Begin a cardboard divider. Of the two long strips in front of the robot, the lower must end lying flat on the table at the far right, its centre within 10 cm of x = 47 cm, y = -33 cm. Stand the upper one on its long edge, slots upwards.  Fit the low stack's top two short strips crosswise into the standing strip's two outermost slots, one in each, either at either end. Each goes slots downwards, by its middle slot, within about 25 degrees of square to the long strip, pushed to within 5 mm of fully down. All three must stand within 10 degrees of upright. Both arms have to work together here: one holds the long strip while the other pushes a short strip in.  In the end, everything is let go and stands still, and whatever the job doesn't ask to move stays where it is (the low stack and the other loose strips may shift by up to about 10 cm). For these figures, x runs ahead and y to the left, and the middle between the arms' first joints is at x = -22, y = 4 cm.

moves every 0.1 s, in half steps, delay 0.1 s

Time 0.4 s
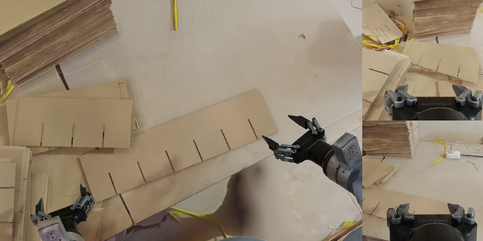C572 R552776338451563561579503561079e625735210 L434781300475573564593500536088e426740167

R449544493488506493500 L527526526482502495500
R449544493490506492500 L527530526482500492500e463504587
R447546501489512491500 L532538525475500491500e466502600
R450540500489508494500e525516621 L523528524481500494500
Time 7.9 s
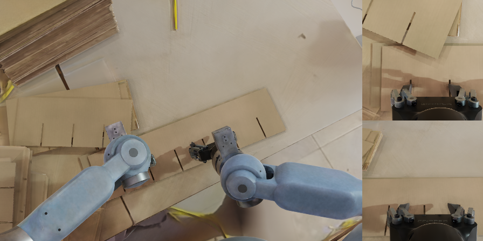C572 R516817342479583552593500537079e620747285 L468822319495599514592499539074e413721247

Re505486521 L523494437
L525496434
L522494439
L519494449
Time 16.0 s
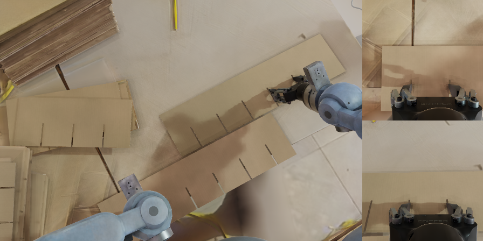C572 R568822386474583549588499547074e642712295 L478822292493599514588499548074e408715244

R476490576 L499512497e502488513
R467490576 L496504503
R460492569
R462494568 L500500500502500501514
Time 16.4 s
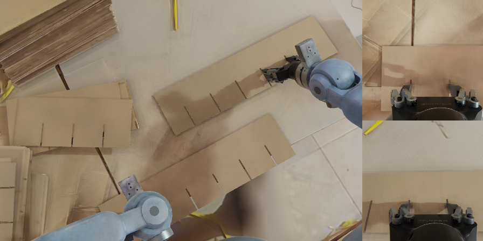C572 R563822399474583550588499547074e635720299 L478823291494599513587499549074e408714245

R463492571 L497500501502500501505
R461492570e451514548
R463492571e449506552 L500494500
R463492571 L500490500e497480510
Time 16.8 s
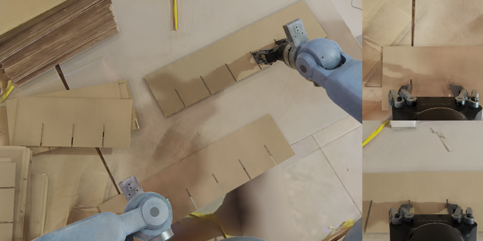C572 R557821413474583550588500547074e626726306 L478823291494599513587499549079e408713246

R463494567 L500486500e497478510
R470502554 L493462508
R477508542 L491438511
R482512533e465492531 L489430519
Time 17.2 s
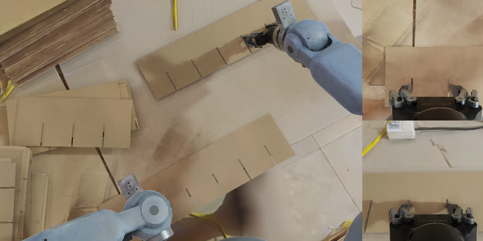C572 R551823423474583550588499547074e617727313 L477816292493599513587500549079e407709246

R485504519e481484526 L482438533509508500500
R494496511 L470446543512514502500
R496496503 L467452543511512504500
R496496503500500500514 L464464549516514504500
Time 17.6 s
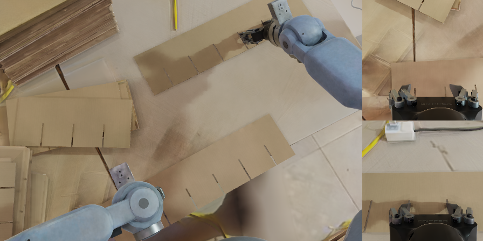C572 R550824425474583550589500546074e614726316 L473805299493598519591498542079e403701244

R496496503500500500505 L457476556518518505500
R496496503e500480512 L457488545513516505500e486474481
R496480500e509472512 L457488549515516506500
R502464501 L452490554517518507500
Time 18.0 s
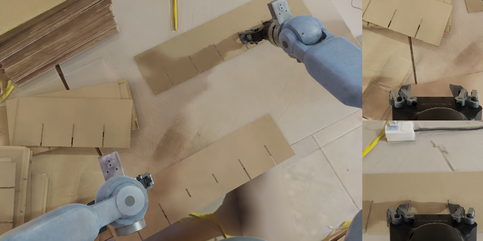C572 R550823425474583550589500546079e615724317 L466801310494595531596496529079e400696240

R495464497 L456492547515516506500
R491466495 L454492546513516505500
R494462494 L453490552516518504500
R496462498e517466507 L453490547515514506500e489500471
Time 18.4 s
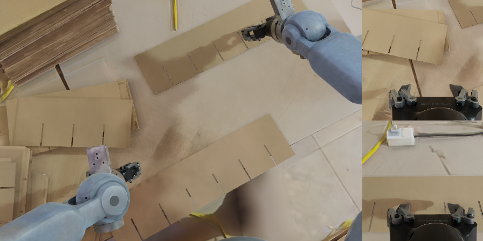C572 R551816425475583550589499546079e618720317 L458799321497590543599497515079e398693236

R494478499e509468512 L454496546513514505500e492508473
R494494499 L458500552514516503500
R495500497 L451502551513512505500
R494498499 L453516547509510505500
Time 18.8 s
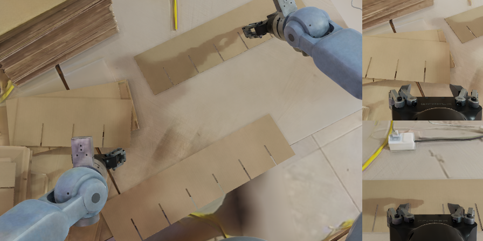C572 R551813425474583550589499547079e619716318 L450798331499585552600499504079e397693232

R495498497 L452524549507508504500
R496500498e500478512 L454528546507506504500
Re499476513 L470522525e503518499
R504498502 L479524518e504520502
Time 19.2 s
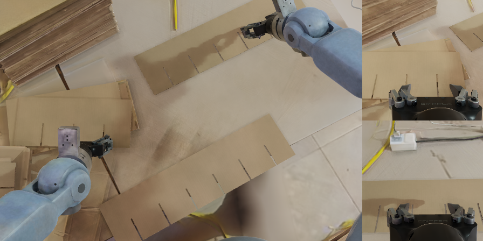C572 R550813424474583550588500547079e619715319 L442802339500583556600501499079e397694234

L485524519
L482524520
L487518516
Re499478511 L489516512
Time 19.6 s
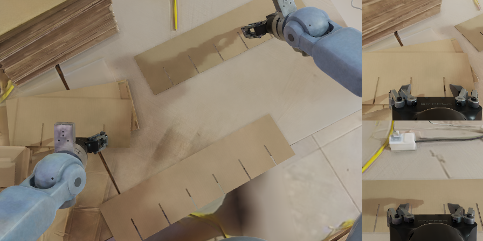C572 R550813424474583550589500547079e619714320 L439806343500583556600501499079e398697235

Re498478512 L491514509
L492512507502502501500
L494512506
L494512506
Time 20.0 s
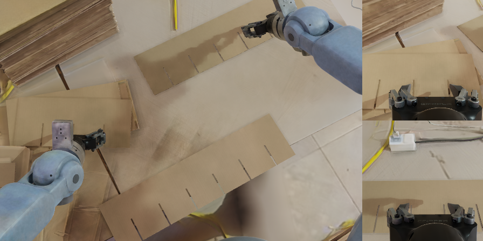C572 R550813425474583550589500546079e619712321 L438808345500582557600501498079e399698236

L494512506
L494508503
Re498484508 L497506501
Re498484508
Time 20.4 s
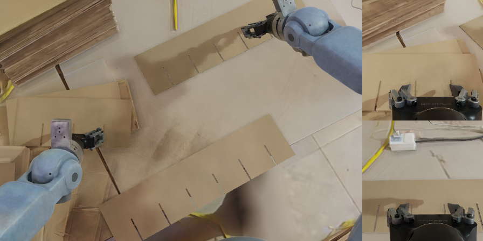C572 R550813424474583550589500546079e619711321 L437809346500582557600501498079e399698237

hold
hold
hold
hold
hold
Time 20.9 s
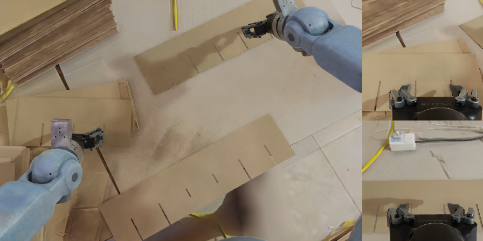C572 R550813424474583550589500547079e619710322 L437810346500582557600501498079e399699237

hold
hold
hold
hold
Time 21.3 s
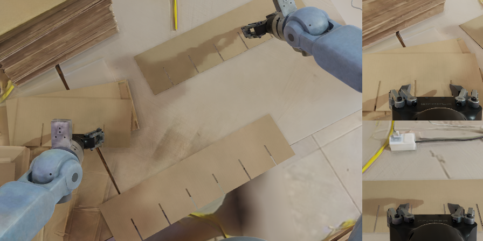C572 R550813424474583550589500546079e619710322 L437810346500582557600501498079e399699237

L501504498
L503510499
L503514499
L503512499498498499500
L501514498
L500514500
